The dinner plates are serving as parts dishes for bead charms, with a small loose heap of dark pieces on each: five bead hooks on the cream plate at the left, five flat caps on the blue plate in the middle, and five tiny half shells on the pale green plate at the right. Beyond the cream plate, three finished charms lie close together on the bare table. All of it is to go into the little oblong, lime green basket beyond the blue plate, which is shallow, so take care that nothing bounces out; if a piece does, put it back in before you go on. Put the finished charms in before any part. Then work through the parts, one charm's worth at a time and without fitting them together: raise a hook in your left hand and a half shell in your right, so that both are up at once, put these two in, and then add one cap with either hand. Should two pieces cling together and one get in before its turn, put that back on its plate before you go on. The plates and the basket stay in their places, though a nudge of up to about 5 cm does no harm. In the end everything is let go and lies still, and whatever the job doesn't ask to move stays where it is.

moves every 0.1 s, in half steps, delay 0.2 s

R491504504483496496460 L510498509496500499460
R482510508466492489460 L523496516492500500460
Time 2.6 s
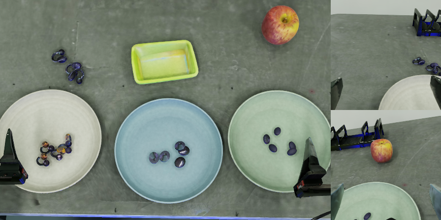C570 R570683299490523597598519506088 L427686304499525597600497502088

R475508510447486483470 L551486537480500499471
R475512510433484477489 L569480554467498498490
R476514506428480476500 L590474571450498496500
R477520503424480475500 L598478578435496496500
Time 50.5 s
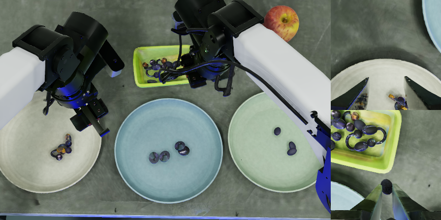C570 R517700335490599514594504534009 L463699316501600505560503420034

R488544514 L412496429495470505500
R495526505501498502514 L438498452497484503500
R495516503501498502509 L460498472500492502500
R495508503501500502506 L482500491
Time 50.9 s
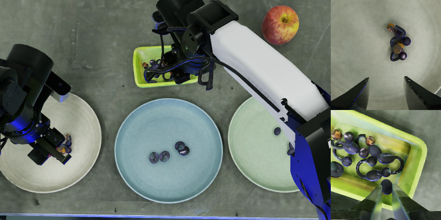C570 R512708340490598515591503541009 L445698301498600499578501437034

R498506501 L492500500
R498506501 L497500503
R498504501 L499500506
L499500506
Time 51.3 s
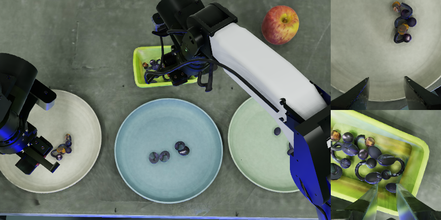C570 R511709340489598515591504541017 L442698298498600498579500439034

L499500506
L499500506
L499500504
R500486500
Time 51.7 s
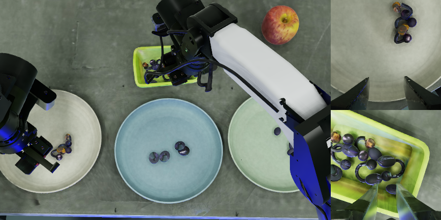C570 R511709341489598516591504541017 L442698298498600498579500439034

R500470500
R494456482498494500500
R488450464499488498500
R472460423494460492513
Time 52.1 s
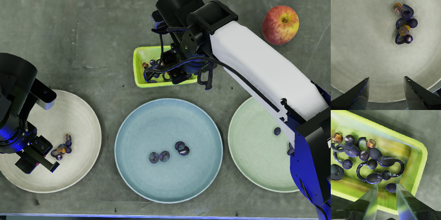C570 R511707340489598516591504541017 L442698298498600499579501439034

R458474393491436487513
R457492374488418481508
R459496373486412480500
R464494380490420483500
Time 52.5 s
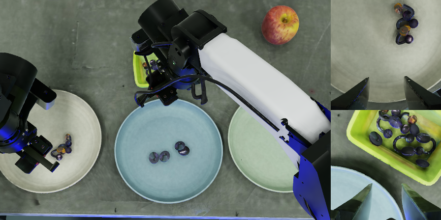C570 R505701326491599509577501564029 L442698298498600499579501439034

R467494385490428483500
R475494416494454490500
R487494443498476493500
R499492477500492498500
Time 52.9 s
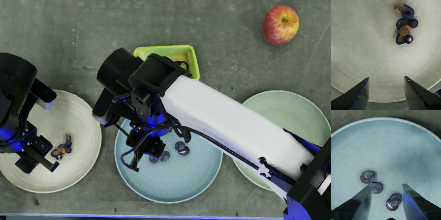C570 R497702304499600499539501592030 L442698298498600499579501439034

R504492493
R505494497
R502494499
R500492500
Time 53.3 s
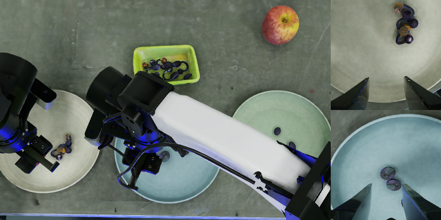C570 R496702299501600498533501594030 L442698298498600499579501439034

R500492500
R500494500
R500496500
R500496500
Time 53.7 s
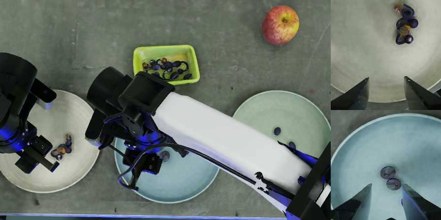C570 R496701299501600499533501594030 L442698298498600499579501439034

hold
hold
hold
hold
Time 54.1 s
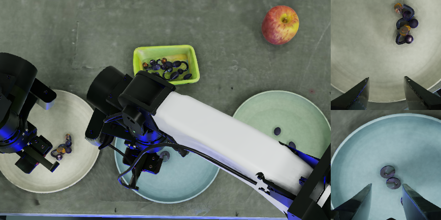C570 R496701299501600499533501595030 L442698298498600499579501439034

R502514500500494500500
R504530501500490500500
R506556501500488500500
R505572505500488500500
R501560504500492500500
R499542504
